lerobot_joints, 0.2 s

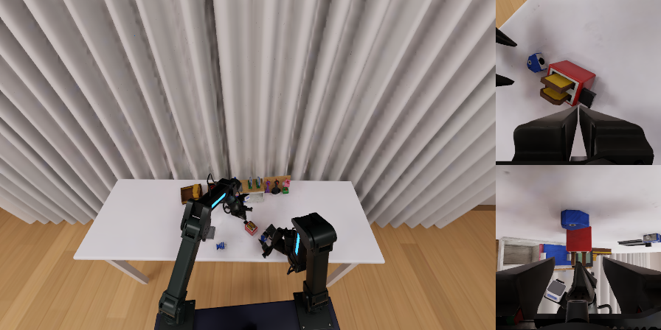R joints 11 113 10 69 -25 -17, 291 -107 60, 64 58 -50, -67 74 0, 56. L joints -25 143 113 -62 29 5, 387 -17 70, -24 -44 -87, 42 76 -50, 0. Camera -112 -5 1016, 68 -4 -73, -6 -100 0
{"right_j1.pos": 11.4, "right_j2.pos": 113.2, "right_j3.pos": 10.2, "right_j4.pos": 68.6, "right_j5.pos": -25.3, "right_j6.pos": -16.9, "right_grip.pos": 67, "left_j1.pos": -24.9, "left_j2.pos": 142.9, "left_j3.pos": 113.4, "left_j4.pos": -62.5, "left_j5.pos": 28.9, "left_j6.pos": 5.4, "left_grip.pos": 0}

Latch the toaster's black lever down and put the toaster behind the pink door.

{"right_j1.pos": 14.0, "right_j2.pos": 118.9, "right_j3.pos": 14.1, "right_j4.pos": 71.4, "right_j5.pos": -23.2, "right_j6.pos": -15.3, "right_grip.pos": 68, "left_j1.pos": -24.9, "left_j2.pos": 142.9, "left_j3.pos": 113.4, "left_j4.pos": -62.5, "left_j5.pos": 28.9, "left_j6.pos": 5.4, "left_grip.pos": 0}
